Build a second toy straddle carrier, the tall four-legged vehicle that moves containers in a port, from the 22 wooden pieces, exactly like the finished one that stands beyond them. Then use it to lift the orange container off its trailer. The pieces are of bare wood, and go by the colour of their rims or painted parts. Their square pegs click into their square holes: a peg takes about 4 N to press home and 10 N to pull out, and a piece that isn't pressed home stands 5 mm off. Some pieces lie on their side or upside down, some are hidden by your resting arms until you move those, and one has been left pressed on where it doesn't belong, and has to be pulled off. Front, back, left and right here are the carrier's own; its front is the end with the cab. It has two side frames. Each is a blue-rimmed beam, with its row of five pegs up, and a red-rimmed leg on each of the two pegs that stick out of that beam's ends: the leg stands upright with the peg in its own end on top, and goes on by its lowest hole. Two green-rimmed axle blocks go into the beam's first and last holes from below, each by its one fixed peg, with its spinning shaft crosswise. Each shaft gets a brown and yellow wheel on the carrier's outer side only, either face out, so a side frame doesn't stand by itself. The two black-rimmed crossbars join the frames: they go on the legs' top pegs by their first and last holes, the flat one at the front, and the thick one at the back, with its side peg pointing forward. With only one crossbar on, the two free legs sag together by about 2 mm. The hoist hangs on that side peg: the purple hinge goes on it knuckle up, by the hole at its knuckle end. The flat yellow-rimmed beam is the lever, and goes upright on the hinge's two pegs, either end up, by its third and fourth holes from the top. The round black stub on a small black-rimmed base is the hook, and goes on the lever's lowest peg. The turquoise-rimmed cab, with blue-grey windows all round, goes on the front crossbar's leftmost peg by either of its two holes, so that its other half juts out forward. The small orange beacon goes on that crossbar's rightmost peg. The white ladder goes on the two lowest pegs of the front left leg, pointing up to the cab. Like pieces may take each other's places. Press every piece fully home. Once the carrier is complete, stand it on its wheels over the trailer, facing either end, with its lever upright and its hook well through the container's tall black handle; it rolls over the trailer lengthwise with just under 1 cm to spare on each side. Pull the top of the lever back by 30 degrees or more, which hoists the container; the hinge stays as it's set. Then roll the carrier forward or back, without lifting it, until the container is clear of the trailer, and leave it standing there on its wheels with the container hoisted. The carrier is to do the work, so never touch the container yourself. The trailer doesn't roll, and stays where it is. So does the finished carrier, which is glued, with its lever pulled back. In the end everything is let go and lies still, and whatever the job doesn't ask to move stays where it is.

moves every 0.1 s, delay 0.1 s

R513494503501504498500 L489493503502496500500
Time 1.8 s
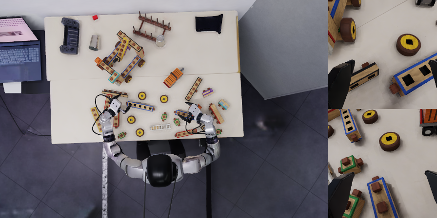C587 R524856268422548540554519582083e568837206 L441857282557551564576495435083e426835208

R526487507502508496500 L477486505505492499500
R547477511504515494500 L459475508509486498500
R558469514506518493500 L447467510511482498500
R565465516507520492500 L442463508512480498500
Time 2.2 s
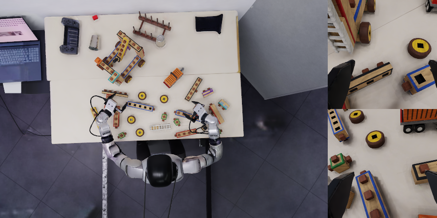C587 R541849272435553554568510572083e571832205 L427849285546544577586500449083e425833207

R567463518508521492500 L441461505513479497500
R569465517507522492500 L442458501514480497500
R570465516507522492500 L442457498514480496500
R571466516506523491500 L443456493514481496500
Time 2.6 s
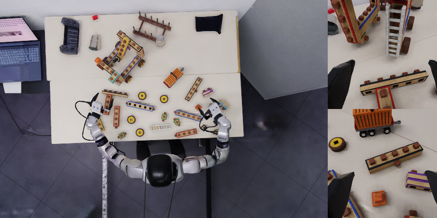C587 R564837278456553573585497553083e575825204 L407835286527530592596503471083e422830206

R571465516507523492500 L444455490515481496500
R572465516507522491500 L446455486515481496500
R573465515507522491500 L447455483516482496500
R566469513506520491500 L453459481514484496500
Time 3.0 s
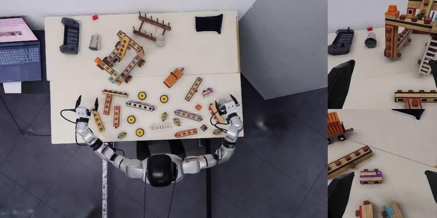C587 R588824284482549585594484529083e577817208 L389821281506512599600502494083e420826205

R559477510504519492500 L458463481513485497500
R546484506502514494500 L469472485510489497500
R535489503501511495500 L477479488508492498500
R521496500499506496500 L488488493504496499500
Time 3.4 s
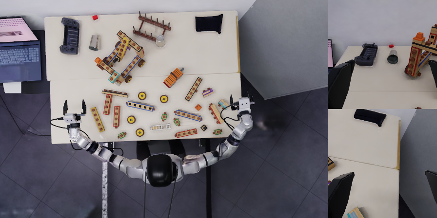C587 R601818288497545589597478514083e576812212 L379812277494501600600498506083e418824204

R510499499499503497500 L495494497
R505499498 L499496499
R503497498 L499497499
R502496499 L499497499
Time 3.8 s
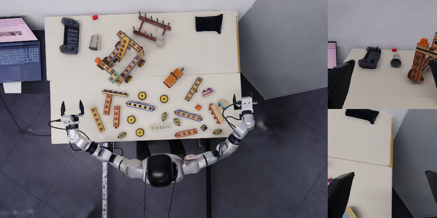C587 R603819287500547588597477512083e576810213 L378811276492500600600497508083e418823204

R502495499 L499497499
R501496499
R501497500
hold
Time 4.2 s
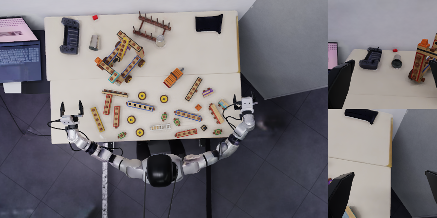C587 R603818287500546589596476512083e576810213 L377811276492499600600498508083e418823204

hold
hold
hold
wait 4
L506512497495501501468
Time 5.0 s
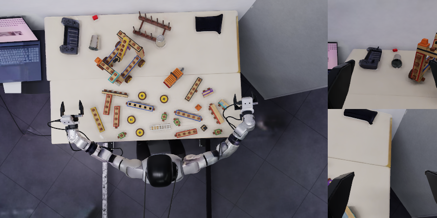C587 R603818287501546589596476512083e576810213 L377811276492500600600498508083e418824203

L512523495491502501468
L522538491485505501481
L528547489481506500500
L531553487479506500500
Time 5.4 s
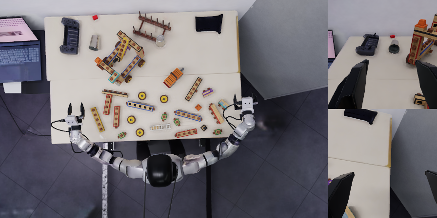C587 R603818287501546589596476512083e576810213 L383824273496518598600501503052e419828198

L531553487479506500500
L531554486479506501500
L530556486478507501500
L529558485477506501500
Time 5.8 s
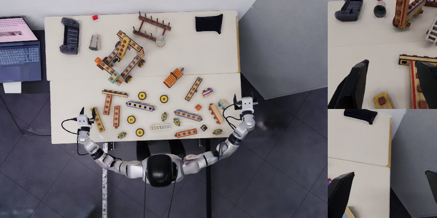C587 R603818287501546589596476512083e576810213 L396846267506546589600501493052e420833192

L528559485476506501500
L526554485478505501500
L523549486481504502500
L516539489485502501500
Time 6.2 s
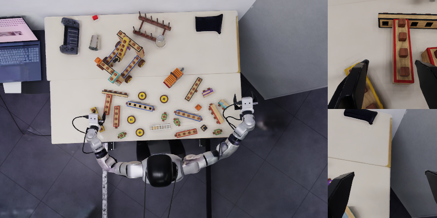C587 R603818287501546589596476512083e576810213 L406863263511566574599499485052e421835190

L511529491489501501500
L504516494494500501500
L500507496
L498503498
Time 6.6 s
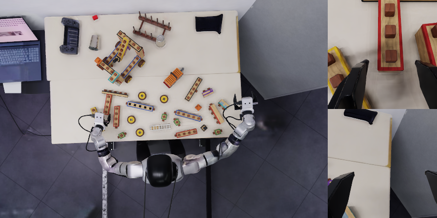C587 R603818287501546589596476512083e576810213 L408868261512572569599499484052e422836190

L497502498
L497502498
L497502498
L497501498
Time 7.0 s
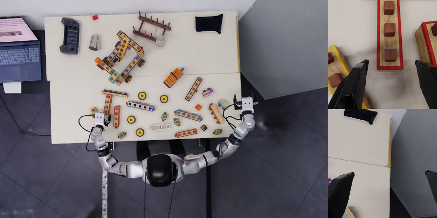C587 R603818287501546589596476512083e576810213 L408869261512572568599499484052e422836190

L498500499
hold
hold
hold
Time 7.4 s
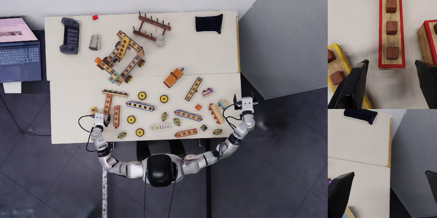C587 R603818287501546589596476512083e576810213 L408869261511572569599499485052e422836190

hold
L501500503
L502500507
L503507512
L503515513
L502518513
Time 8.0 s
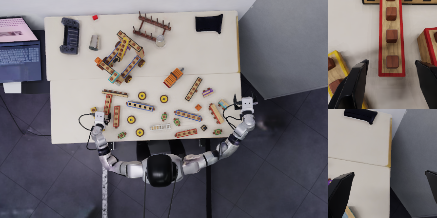C587 R603818287501546589596476512083e576810213 L408870264511571569599499485052e422837193

L502517513
L502513510
L502510507
L501506503500501500460
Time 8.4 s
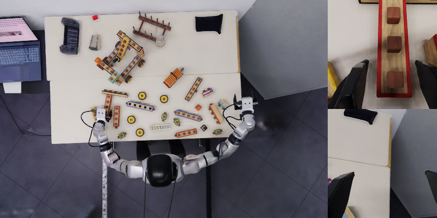C587 R603818287501546589596476512083e576810213 L409874268511572569599499485052e424838196

L501503502500501500460
L501501501500501500462
L501501501500501500469
L502501501500501500469
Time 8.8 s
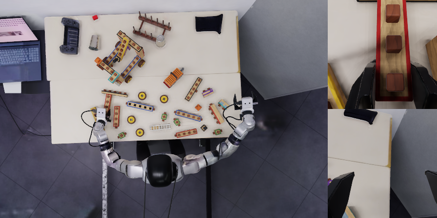C587 R603818287501546589596476512083e576810213 L409875268511571569599499485032e424838197

L502501501499501500469
L502501500
hold
hold
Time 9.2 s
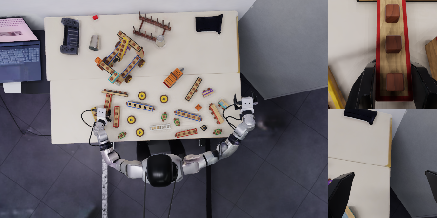C587 R603818287501546589596476512083e576810213 L409875269512571569599499484032e424838197

hold
R486504502499495504467 L500494499
R472509504498490507467 L500487499
R450514506497482513480 L506473496502502501490
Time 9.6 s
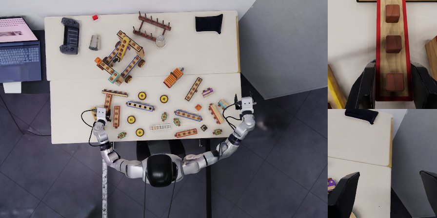C587 R601818288496547588596478516054e576811213 L409874268511573567599499485032e423837196

R435520507495477518500 L512461495506505502490
R427519503494474520500 L528449487512513505490
R425517499494473520500 L541444480516519507490
R424513493493472521500 L553441478520524509490
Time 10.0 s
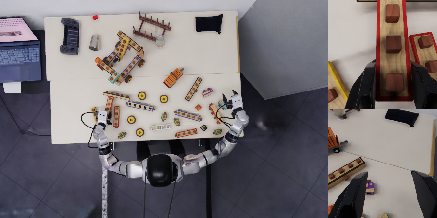C587 R578825289462548579590500544051e575815215 L416863261517570570596504473032e422836189

R424510488493472522500 L556439482523526511490
R426506481492471522500 L560442487524528512490
R426503476491471523500 L564447490525529512490
R429498470490470523500 L567453495525531512490
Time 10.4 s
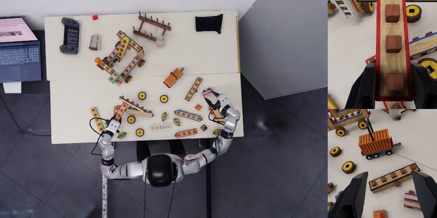C587 R549828283424538552563529572051e572820218 L440842256536552578578530444032e422835182

R431495465489470524500 L569459497525532513490
R441491464490472523500 L571467503525533513490
R449490464491474521500 L571473507525533514490
R463490472493480516500 L569482517524532513490
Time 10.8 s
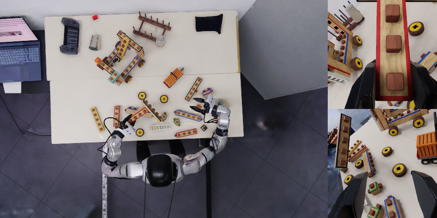C587 R532827273406523524532548581051e570823219 L462830258557538573549556433032e421834188

R472491478495485513500e499502501 L568491523522531513490
R484494488497492508500e502498499 L558503528518526511490e509493552
R491496493499496505500 L550511529515523510490e516498548
R496497498499498503500 L536512524510517507490
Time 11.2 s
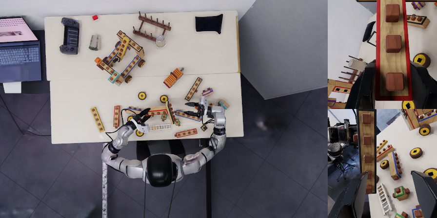C587 R525825267402515511518554582051e570823220 L484827267575530558516578439032e423832204

R498498499 L526509519508513505490
R499498499 L513505510504507503490
R499497499 L506500505503503501490
R499497499 L502496502
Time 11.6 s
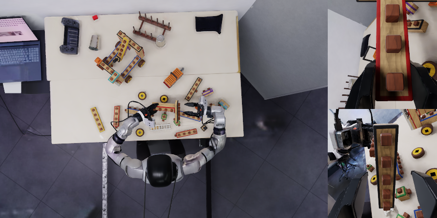C587 R525825267402514510516555582051e570823220 L490831271580533551504581441032e427832212

R499498500 L502493501503500498490
L502492501502500498490
L502492501502501498490
L502493501
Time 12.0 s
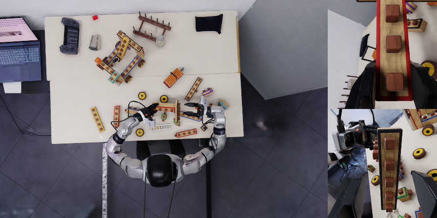C587 R525825267401514510516555582051e570823220 L491831272580532551504581442032e427832212

L501495501
L500497501
hold
hold
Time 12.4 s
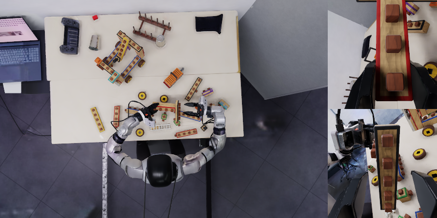C587 R525825267401513510516555582051e570823220 L491829272580531551505582443032e427832213

hold
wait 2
R497500500501501500500
R493499500
R486500500
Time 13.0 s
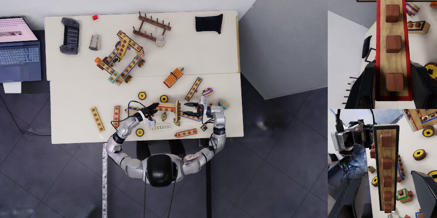C587 R524824267401512511516555582051e569824220 L491829272580531551505582443032e427832213

R481502501
R480503501
R481502502
R486502501
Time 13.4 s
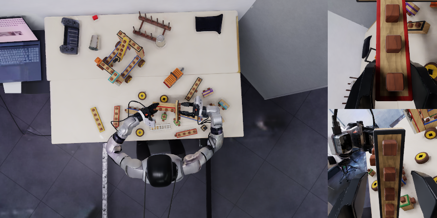C587 R516825268401512511516555582051e567826221 L491829272580531551505582443032e427832213

R490502501
R495502500501500499460
R497501500501500499460
R498500500501500499464
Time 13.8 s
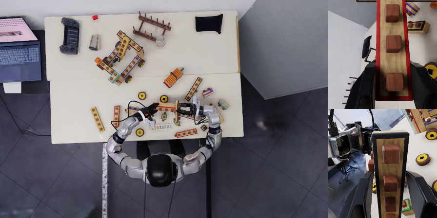C587 R515825268401513511516555582031e566827222 L491829272580531551505582443032e427832213

R499500500500500499470
R499501500500500499470
R499501500500500499470
hold
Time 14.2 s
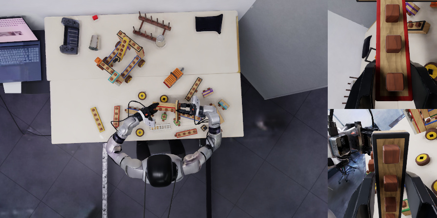C587 R515825268401513511517555582031e566827222 L491829272580531551505582443032e427832213

hold
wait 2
R501500500 L497502502500498500490
R503500501500501499490 L494503504500497501490
R506500501 L492504505500496502490
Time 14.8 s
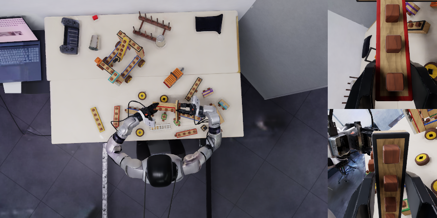C587 R515825268402514511517554582031e566827222 L491829272580531551505582443032e427832213

R510500502501502499490 L489505507499495502490
R513500502 L489505507499495502490
R515500502 L489505507499495502490
R517500503499503499490 L489506508498494503490
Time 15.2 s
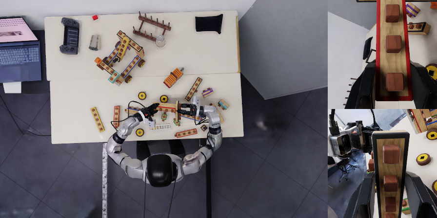C587 R515824267401513509515553583031e567826222 L491828271581529550505583444032e427832213

R519501504499504499490 L489506508498494503490
R520502504499504498490 L487507509498494503490
R521502505499505498490 L485509510497493503490
R518502505499505498490 L487508508498494502490
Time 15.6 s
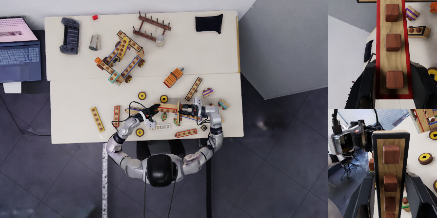C587 R520825267402514511517554583031e568825221 L491829272581530551505583444031e427832213

R511500501500502500490 L495504503499498501490
R504499499500500502490 L509496493502505498490
R503499499500500501490 L511494493502505498490
R503500500 L509495494501504498490
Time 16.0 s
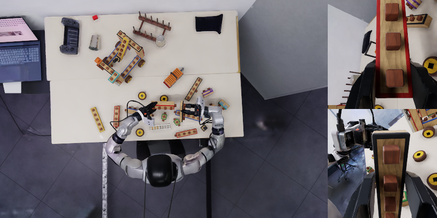C587 R521824267402514511517554583031e569824220 L489830273579531553506582443031e427832212

R503500500 L507497495501503499490
R503500500 L505498496
R503500500 L505498496
R503500501 L505499496
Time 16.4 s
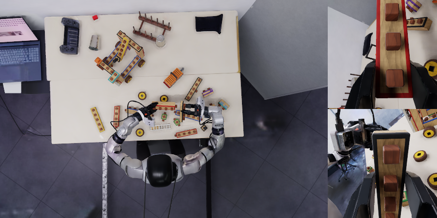C587 R521824267402514511516554583031e569824220 L490829273579531553506582443031e427832212

R502499501 L505499496
R502500501 L504499497
L502499498
L502499499
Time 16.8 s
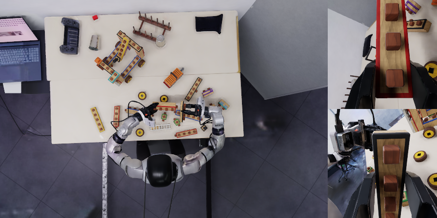C587 R522824267402513511517554583031e569824220 L490829272580530552505582444031e427832213

L501500499
hold
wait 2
R500502502504495496490 L485500501
R499504505509491491490 L471499501499500500490
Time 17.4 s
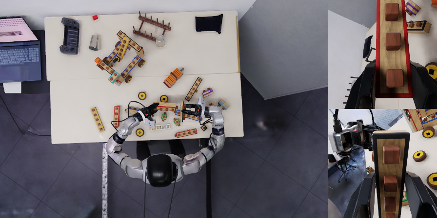C587 R522824267401514510516553584031e568823221 L490829271581530551505582443031e426832211

R498510509515485484490 L456492502
R498515510518481479490 L451484501
R499520511521478476490 L459483499
R500524511521478475490 L469484498
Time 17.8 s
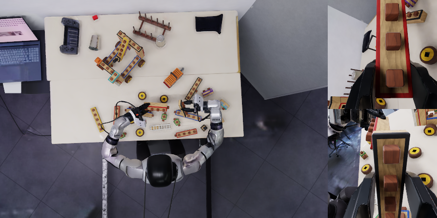C587 R520826271406535495505529596031e565816228 L475827271580532551504582442031e422829207

R500527511520478476490 L483489499
R499529510520478477490 L490494501
R501531511520478476490 L495498501
R501531511520478476490 L496499502
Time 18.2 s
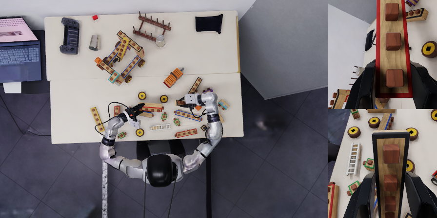C587 R519834275427566483478501598031e558805236 L472825271581530550505582443031e420827206

R502529513521478476490 L496499502
R503529514522478476490 L496499502
R502527516524478476490 L497499501
R501526518525478476490
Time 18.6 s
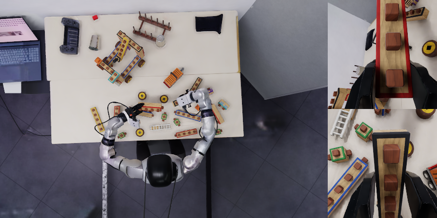C587 R519845279453587487451486586031e551804240 L471824271580530551505582443031e420827206

R501528517525478476490
R500529517524477476490
R499531517524476475490e487493504
R497532517524476475490e487494504
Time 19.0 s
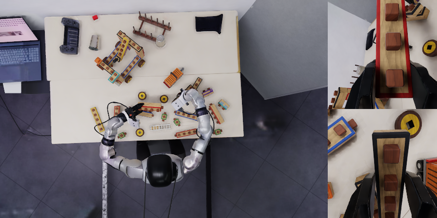C587 R519855285480598504425481563031e547803241 L471824271580530551505582443031e420827205

R500534516523478476490
R501535516522480478490
R500529513516486485490
R501526509509493492490
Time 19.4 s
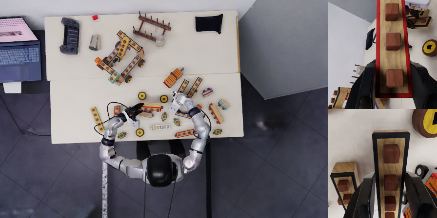C587 R518866288497598522410488543031e544804242 L471824271580530551505582443031e420827205

R501518506504498497490
R501510506503500498490
R501504507503500499490
R500502506
